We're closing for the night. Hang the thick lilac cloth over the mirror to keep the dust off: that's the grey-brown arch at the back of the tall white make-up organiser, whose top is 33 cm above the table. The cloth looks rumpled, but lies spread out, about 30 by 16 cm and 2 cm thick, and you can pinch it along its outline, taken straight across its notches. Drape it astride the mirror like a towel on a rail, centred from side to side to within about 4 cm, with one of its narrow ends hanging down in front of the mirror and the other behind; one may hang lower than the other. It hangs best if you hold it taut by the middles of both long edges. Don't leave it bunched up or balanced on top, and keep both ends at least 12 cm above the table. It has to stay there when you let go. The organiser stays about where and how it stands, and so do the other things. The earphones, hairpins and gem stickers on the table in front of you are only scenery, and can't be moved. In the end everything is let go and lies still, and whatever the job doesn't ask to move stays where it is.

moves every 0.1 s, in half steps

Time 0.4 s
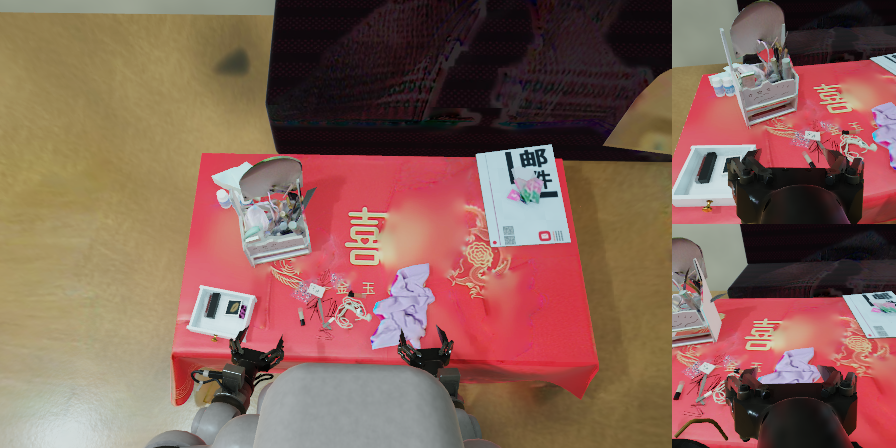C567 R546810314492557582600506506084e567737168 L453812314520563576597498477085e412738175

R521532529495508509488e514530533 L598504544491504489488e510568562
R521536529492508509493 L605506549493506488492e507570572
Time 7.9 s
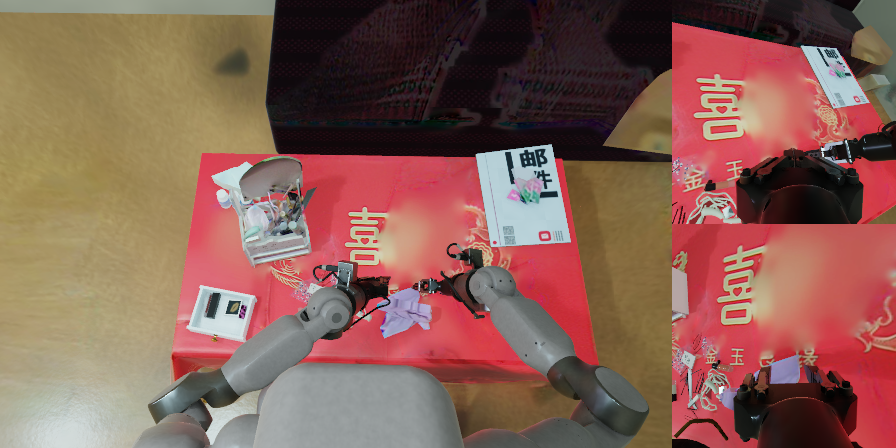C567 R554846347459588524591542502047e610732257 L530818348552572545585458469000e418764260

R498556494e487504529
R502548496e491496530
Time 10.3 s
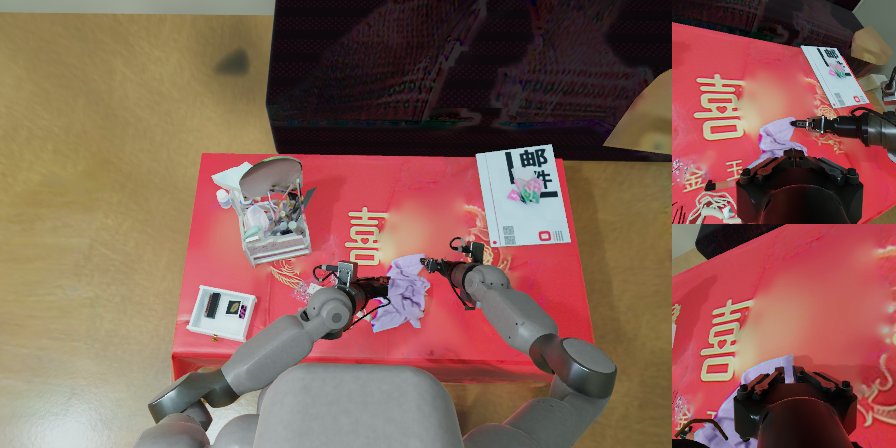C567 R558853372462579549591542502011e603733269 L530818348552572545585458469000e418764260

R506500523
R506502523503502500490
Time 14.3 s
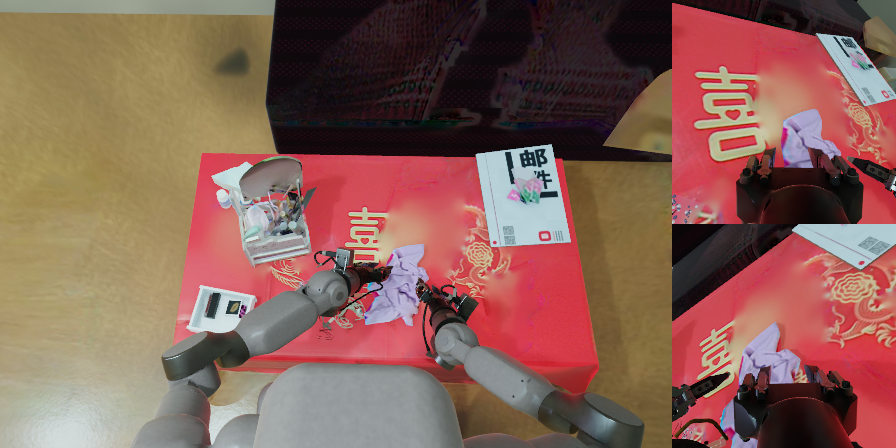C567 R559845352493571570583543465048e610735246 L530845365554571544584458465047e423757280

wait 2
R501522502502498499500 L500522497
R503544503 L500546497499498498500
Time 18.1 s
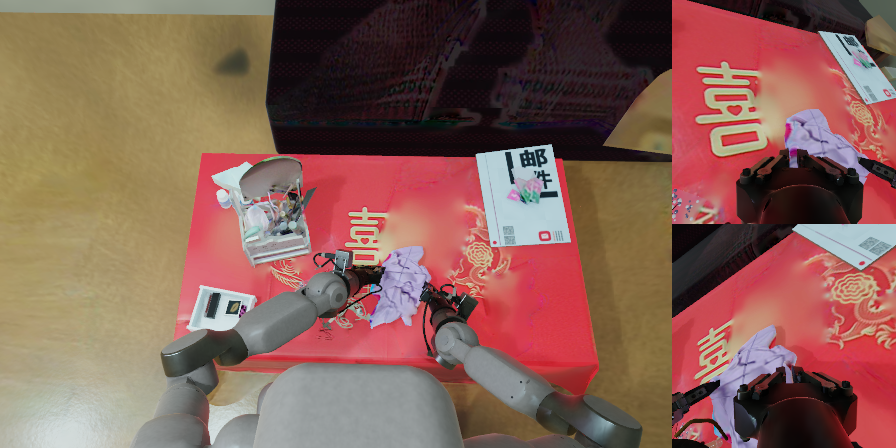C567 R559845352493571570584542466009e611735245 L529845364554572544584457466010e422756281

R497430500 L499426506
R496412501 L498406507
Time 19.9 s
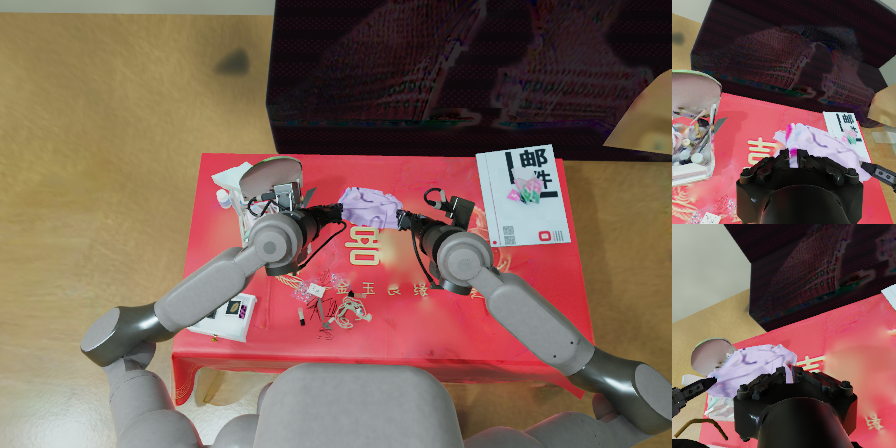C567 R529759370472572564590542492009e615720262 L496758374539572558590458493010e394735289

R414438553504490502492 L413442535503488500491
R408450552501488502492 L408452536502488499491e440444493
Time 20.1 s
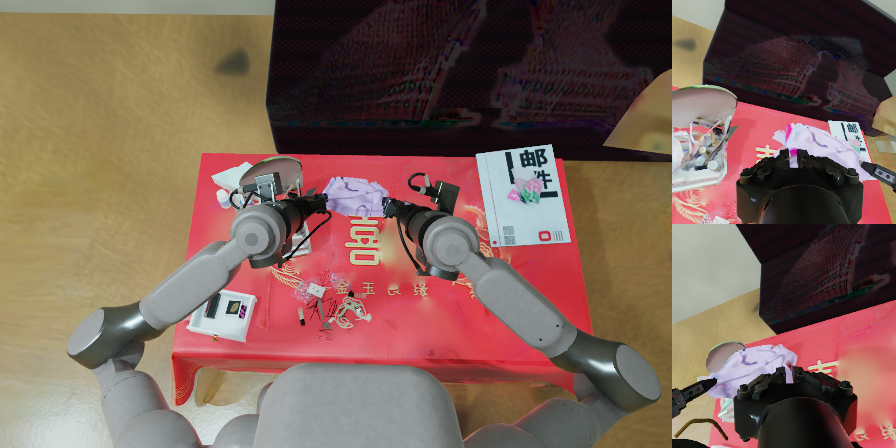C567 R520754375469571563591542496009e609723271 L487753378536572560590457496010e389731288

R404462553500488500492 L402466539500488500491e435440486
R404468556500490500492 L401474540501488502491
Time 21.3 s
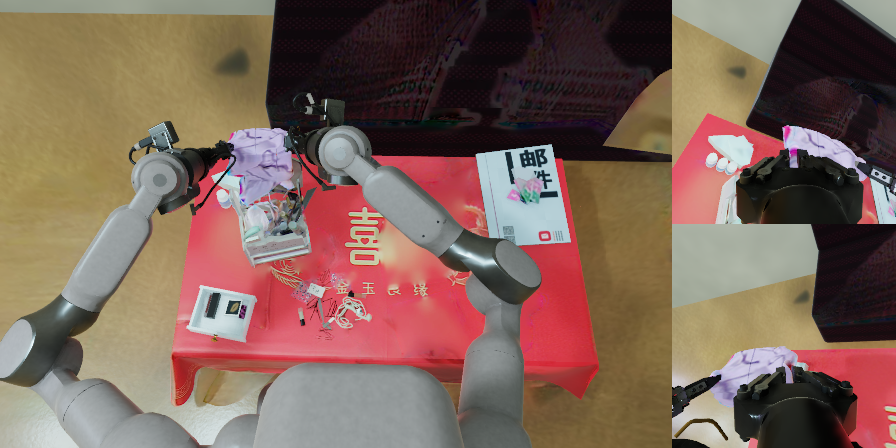C567 R467750412456571555589543517009e566712311 L435748408523570567589457515010e373715282

R500554560e474470519 L489564553
R499556537e487472513 L493574532
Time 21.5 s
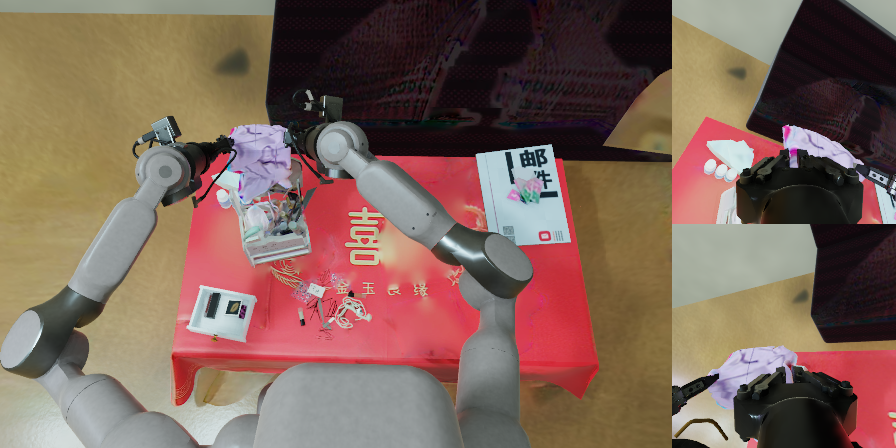C567 R466756417456571555589543516009e563710312 L435753413523570568589457515009e374715284

R503552523 L497572515
R501548514 L497572505e503498503
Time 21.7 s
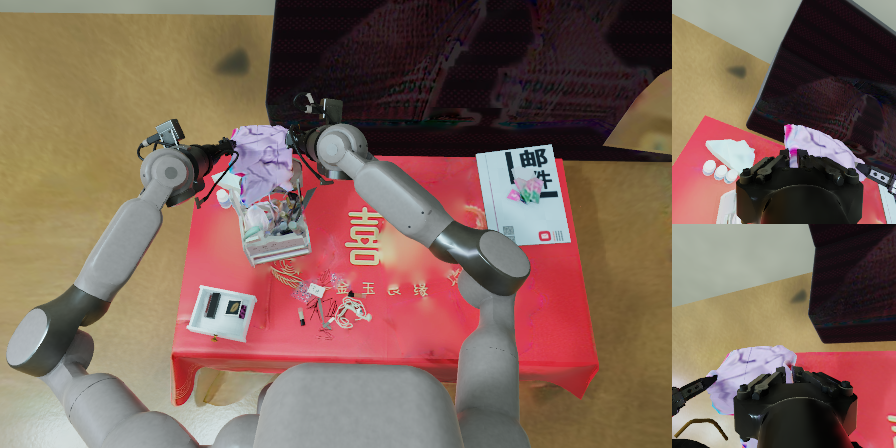C567 R466761419456571555589542516009e562709313 L435759415523570567589456515009e375716285

R501544507 L497562503e497492503
R501540504e501488504 L496554498
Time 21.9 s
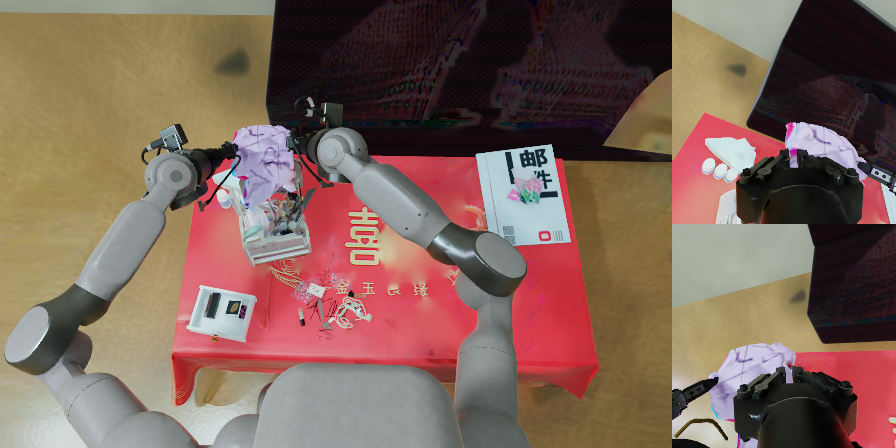C567 R466765420456571555589543515009e562710313 L435763415523570567589456515009e375715285

R500530500e502480506 L495542497
R502522499 L496538495
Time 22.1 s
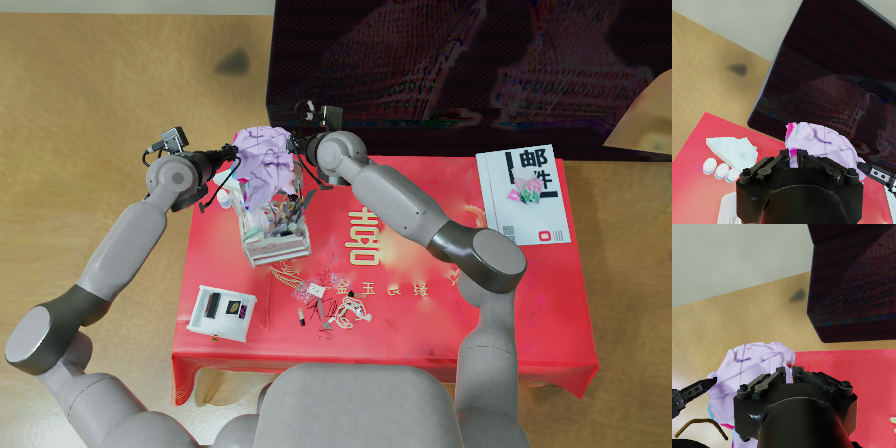C567 R466767420456571555589543515009e562708313 L434765415523570567589457515009e375716285

R500512497 L499528496
R500506500 L499520496e498490504
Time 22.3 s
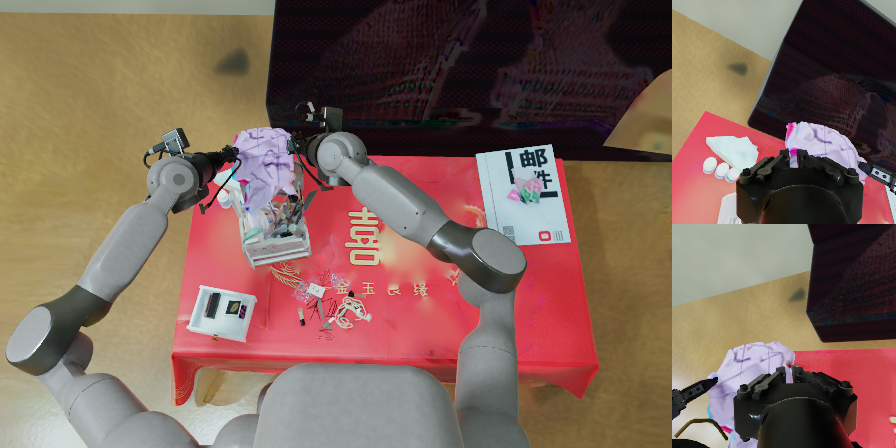C567 R466768420457571555589543515009e562708313 L434767415523570567589457515009e375716285

R499504498 L499516496e497490503
L497514497
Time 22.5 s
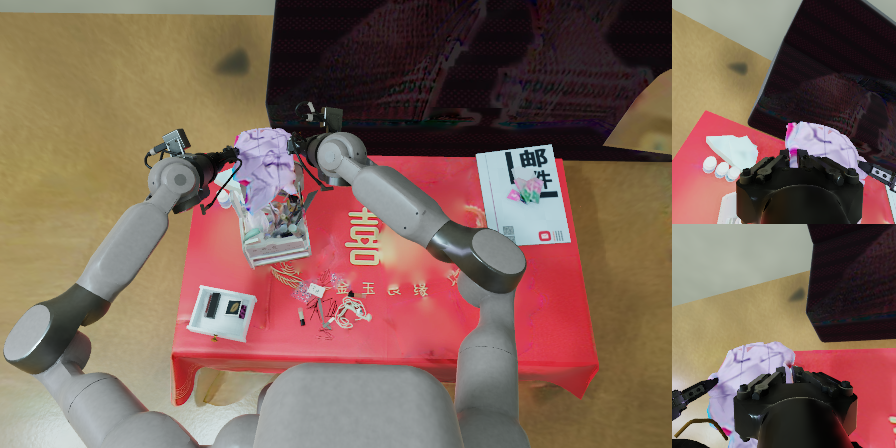C567 R466768420457571555589542515009e562708313 L435767415523570567589457515009e375715285

L497514497
L497514497
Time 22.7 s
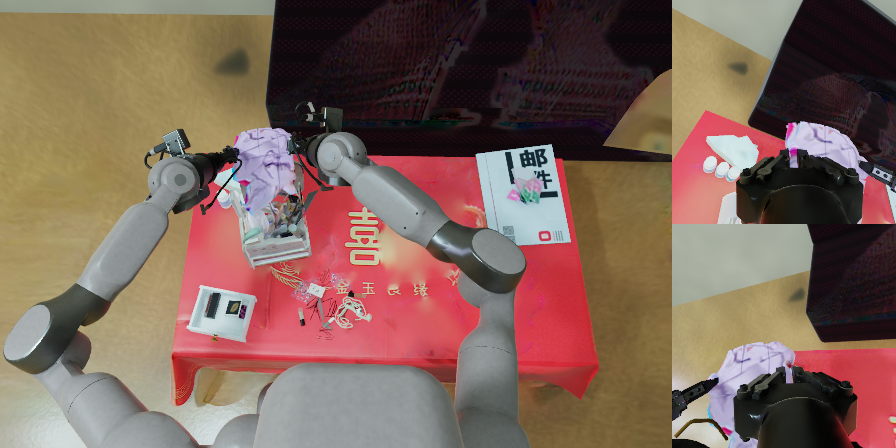C567 R466768420457571555589542515009e562708313 L434767415523571567589457515009e375715285

L497510497
L499506498
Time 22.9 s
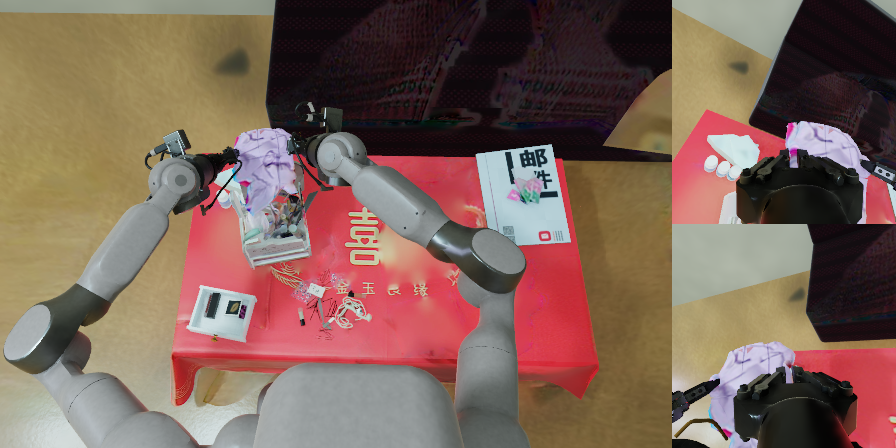C567 R466768420457571555589542515009e562708313 L434768415523571567589457515009e375715285

hold
hold
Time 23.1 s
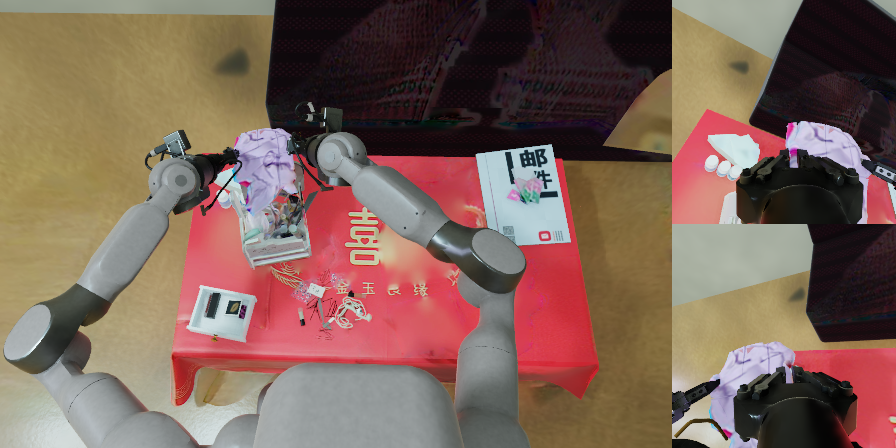C567 R466768420457571555589543515009e562708313 L434768415522571567589457516009e375715285

hold
hold
hold
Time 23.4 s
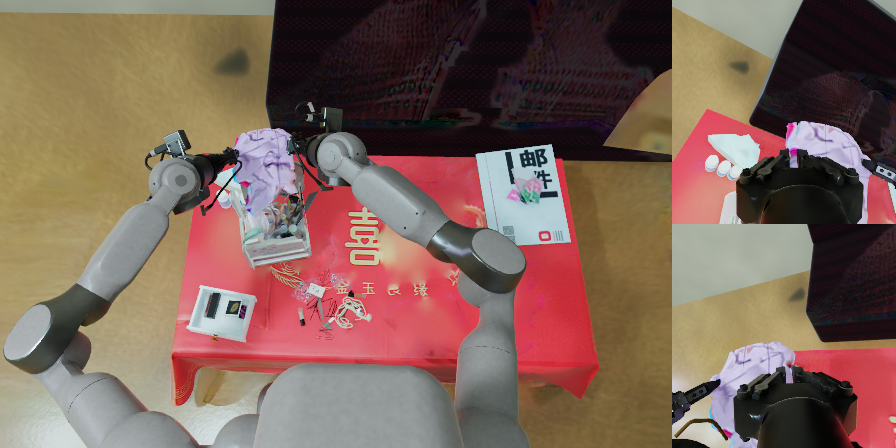C567 R466768420457571555589543515009e562708313 L434769415522571567589457516009e375715285

R499502508 L501502507497500500491
R500502516 L502502512
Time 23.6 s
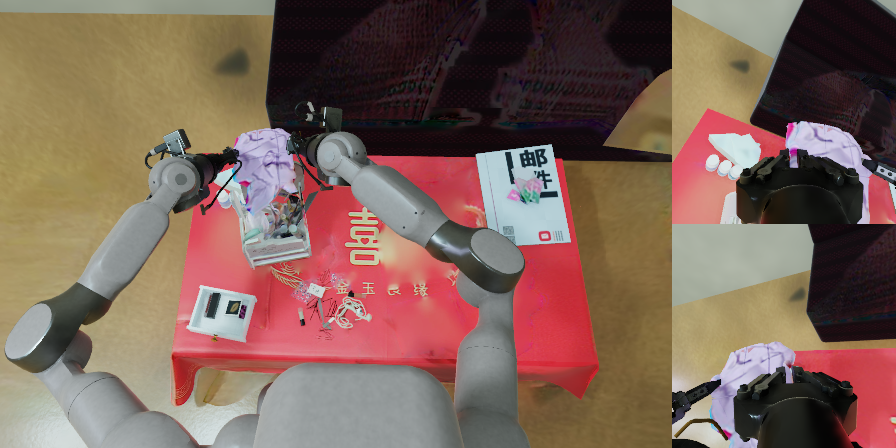C567 R466769420456571555589543515009e561708314 L434769416522572566589458516009e375715286

R502500519499502498492 L503500513497502500491
R503496513e490472510 L504500507e500480513
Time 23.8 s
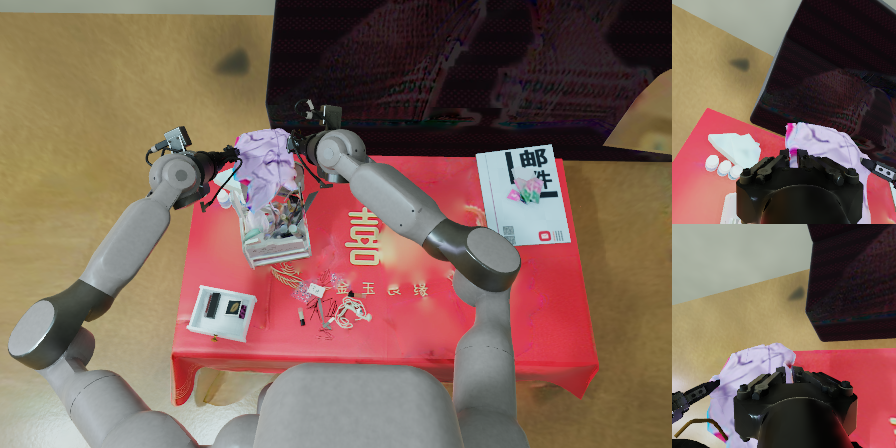C567 R466770422457572554589543515009e559707314 L434770416523573565589458516009e376714287

R500496513494502499492e483464514 L500498510494500499491e502474519
R501496517490500498492 L497498513490500498492
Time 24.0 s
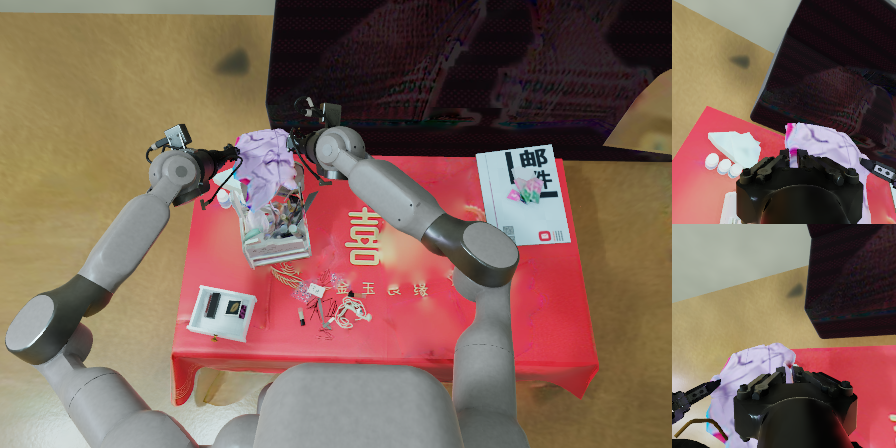C567 R466770422457574552589543513009e558704315 L434770417523574563589458517009e376712289

R501494520493500498492 L499496514493500498492
R505496512490502498492 L499502506489500499492
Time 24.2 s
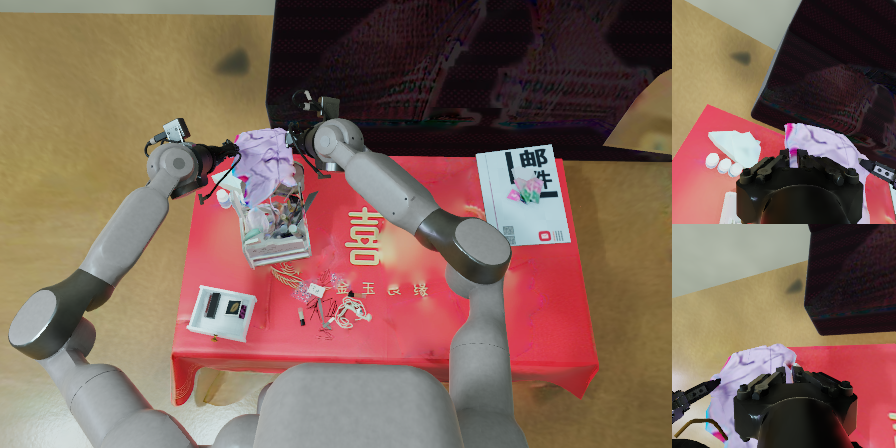C567 R465770423458576549590542512009e554703316 L434770418524576560589458518009e378711291

R504502502485502497492 L503506497482500497491e512474527
R504496505490502498492e476472509 L503500500490500498492e505474519
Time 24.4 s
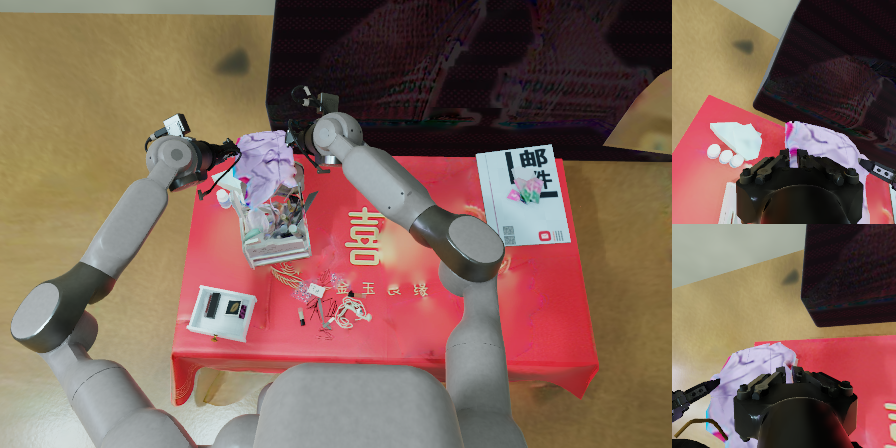C567 R465771422458579545590542510009e552701317 L434771418525579556588458521009e379709293

R504492507e492476506 L498496504
R505492509
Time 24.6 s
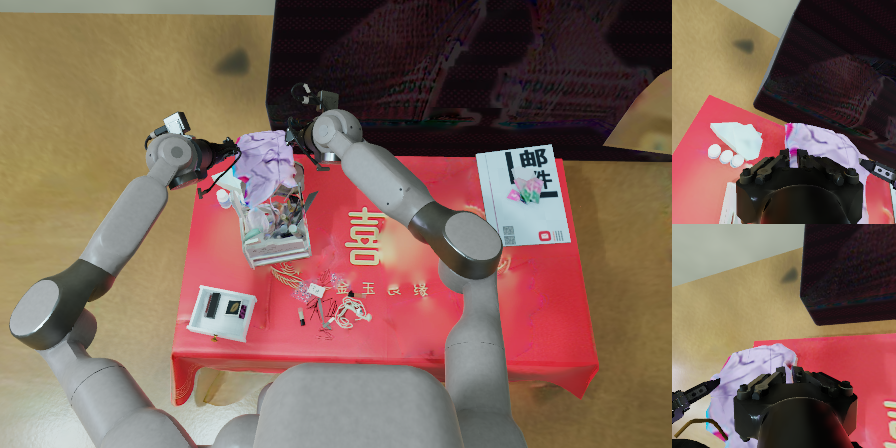C567 R466771423459579545590542509009e551699318 L434771418524579556588458521009e379708294

R502494506
R501492504
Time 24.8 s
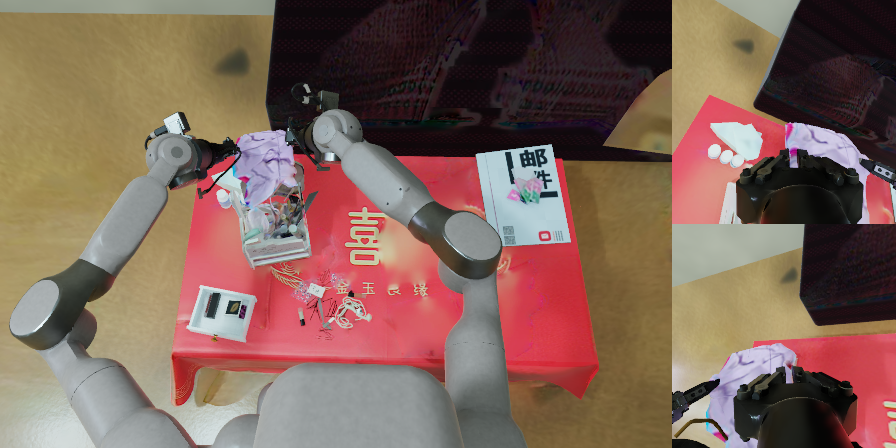C567 R466771423459579545590542509009e551699318 L434771418524579556588458521009e379708294

R499492506
R501494504
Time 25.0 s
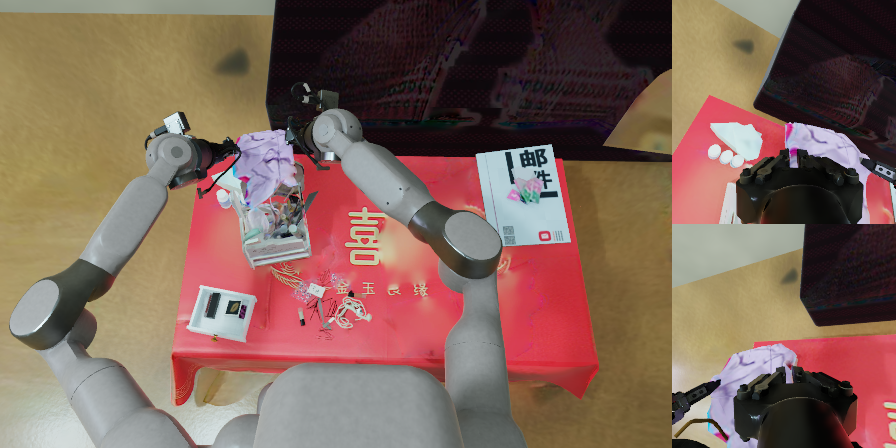C567 R466770423459579545590542509009e551699318 L434771418524579556588458521009e379708294

hold
hold
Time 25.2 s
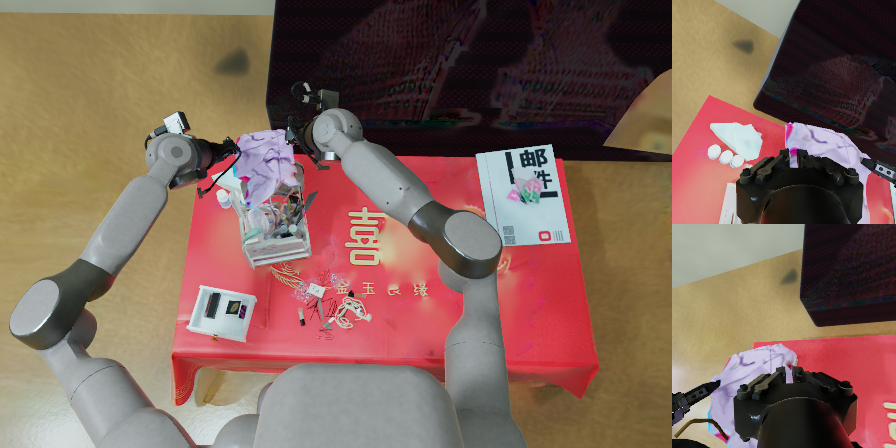C567 R466770423459579545590542509009e551699318 L434771418524579556588458521009e379708294

hold
hold
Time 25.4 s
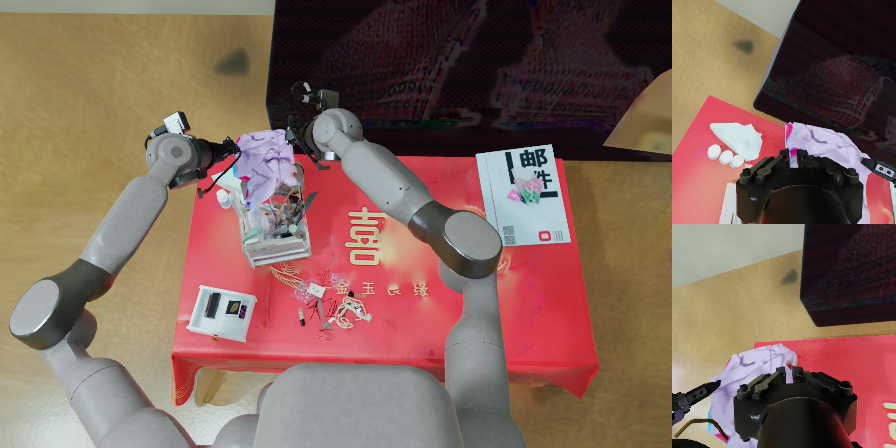C567 R466770423459579545590542509009e551699318 L434771418524579556588458521009e379708294

hold
hold
R501496492 L504496489497500500492
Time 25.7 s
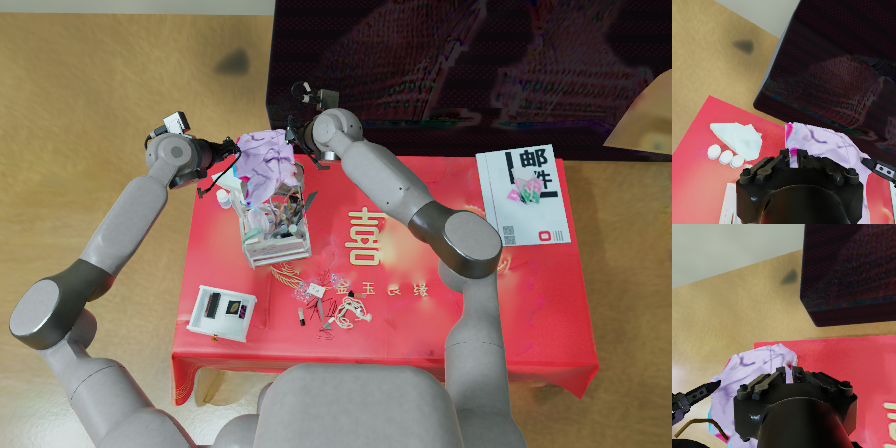C567 R466770423459579545590542509009e551699318 L434771418524579556588458521009e379708293

R503494485497500500492 L506492482
R503492485 L507488484497502497492
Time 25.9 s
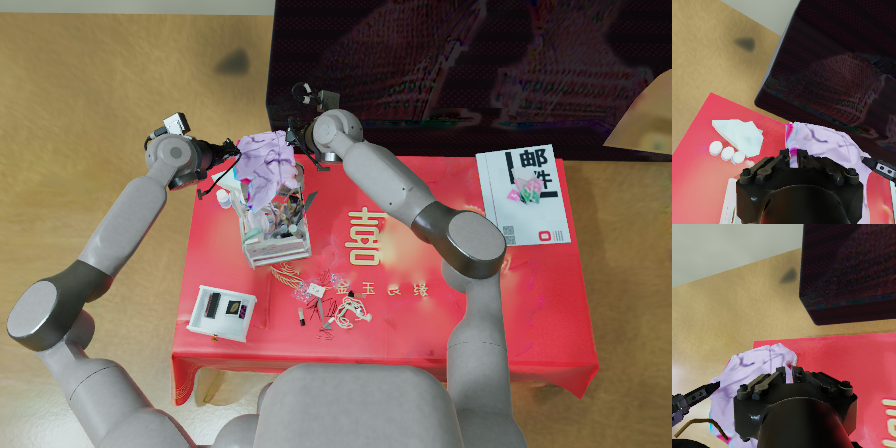C567 R466770422459580545591542508009e553699318 L434770416525580555588458521009e378707293

R501494486497500500492 L506492485e489476496
R500498484e513476503 L504494486497500500492e489474499
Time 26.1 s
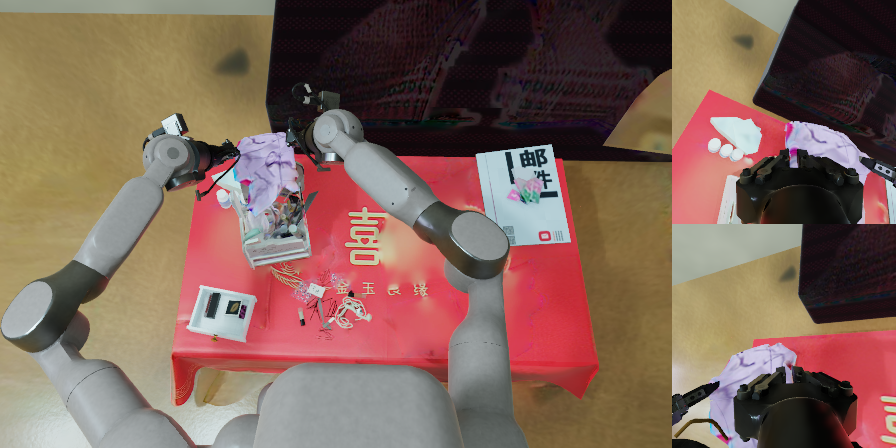C567 R466769420459580544590542508009e554698318 L434769415526580554588458522009e377705292

R500500484496500501492e511472504 L506500485
R504500489 L508500488
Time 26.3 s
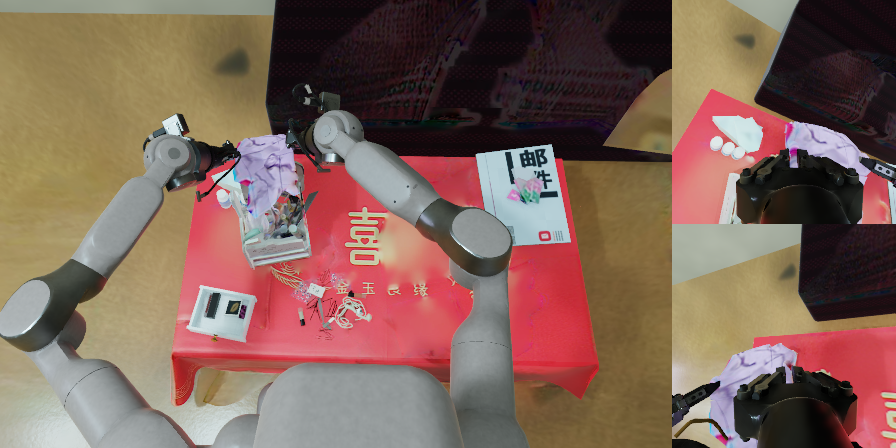C567 R467769419459580543590542507009e555695318 L435769414525581554588458522009e376704292

R502502490 L505504488
R501504489 L505506488e493484498
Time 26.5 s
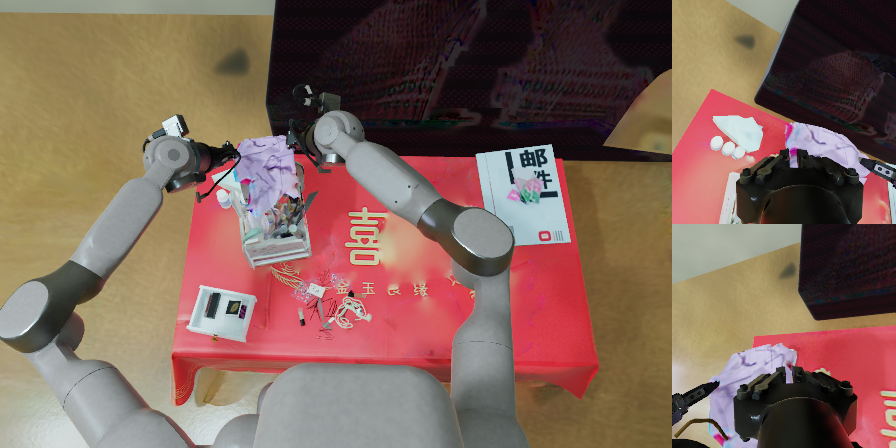C567 R467769418459581543590542507009e555695318 L435769413525581554588458522009e376703292

R502504493 L505508491e496484501
R501504494e501490502 L505502496
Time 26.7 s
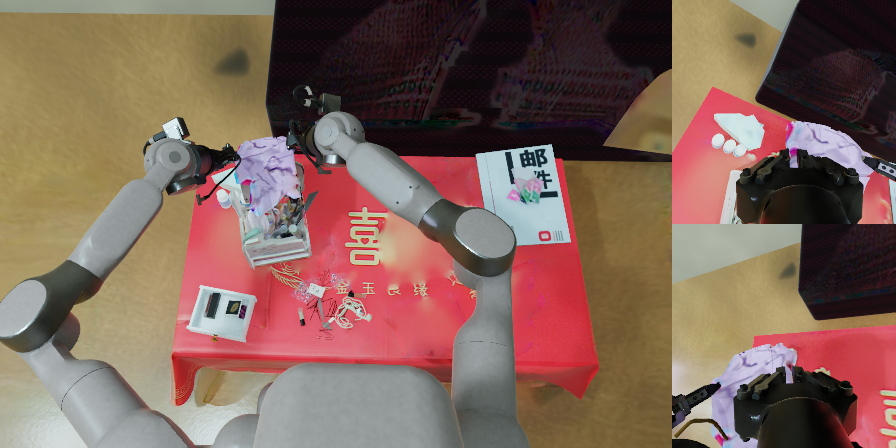C567 R467769418459581543590542507009e556695318 L435770412525581553588459522009e375702292

R500504497e501490502 L506498498
L506500498
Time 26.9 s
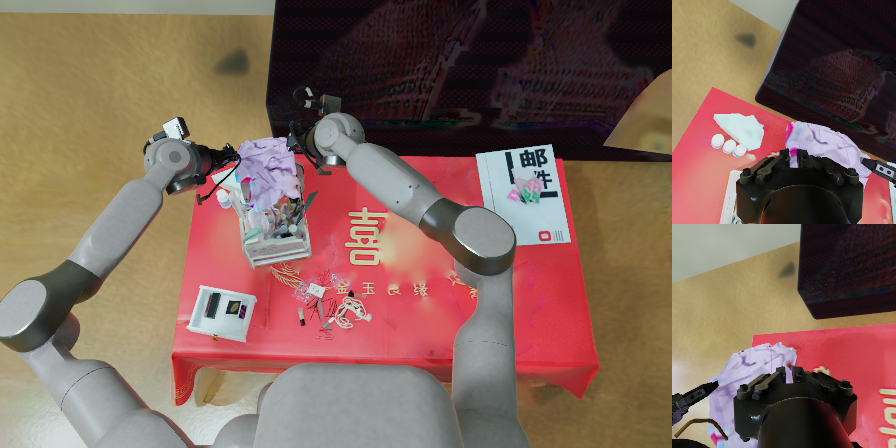C567 R467770417459581543591542507009e556694318 L435770412525581553588459522009e375702292

L506500498
L504500499
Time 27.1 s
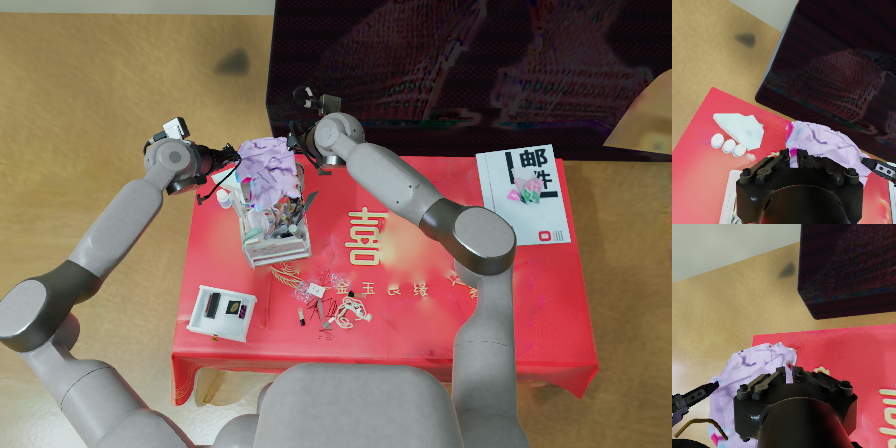C567 R467770417459581543591542507009e556694318 L435770412525581553588458522009e375702292

hold
hold
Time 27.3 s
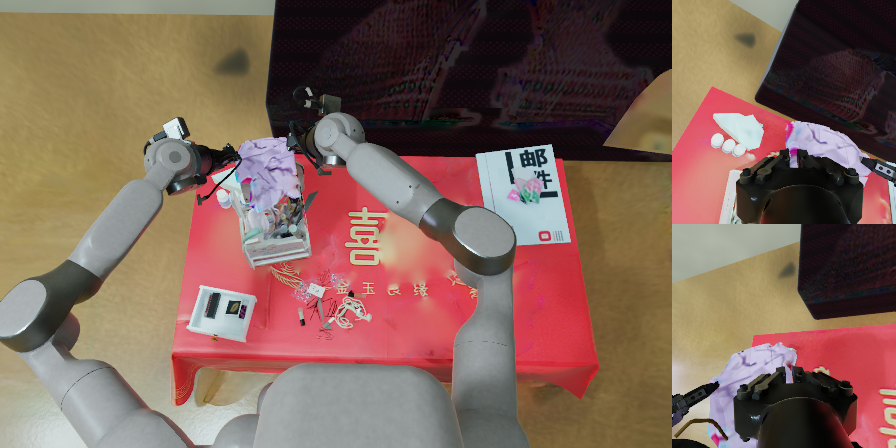C567 R467770417459581543591542507009e556694318 L435770412525581553588458522009e375702292

hold
hold
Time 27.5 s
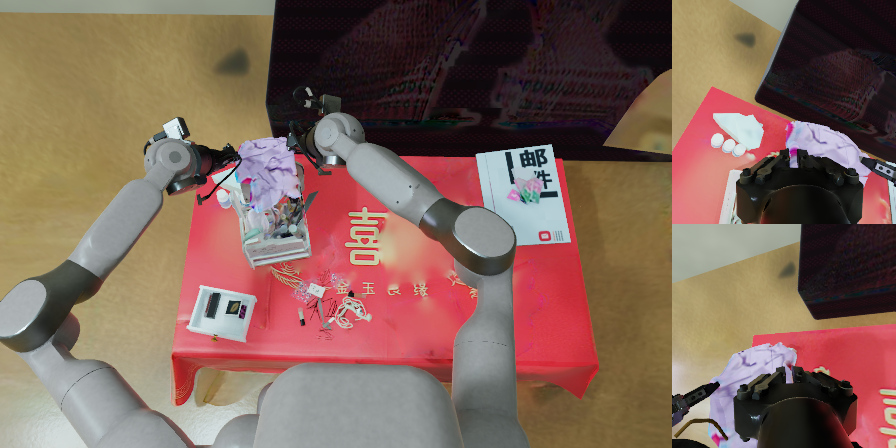C567 R467770417459581543590542507009e556694318 L435770412525581553588458522009e375702292

hold
hold
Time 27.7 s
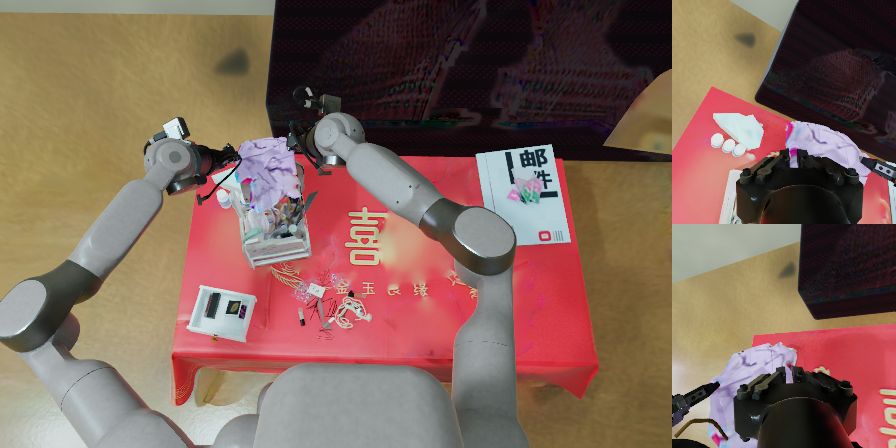C567 R467770417459581543590542507009e556694318 L435770412525581553588458522009e375702292

hold
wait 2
R503502500 L499502498
